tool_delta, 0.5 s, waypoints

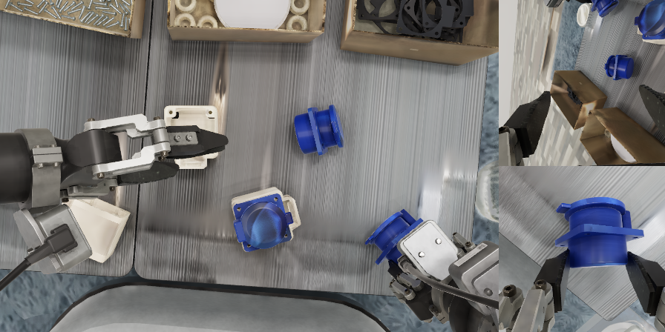R 215 650 -124, -5 99 11, 79 -3 62, 49. L -29 478 -6, 81 58 5, -54 79 -29, 76. Camera 712, 4 100 -3, 100 -4 0

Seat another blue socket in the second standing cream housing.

R609472441519558466484 L501501506499500500501
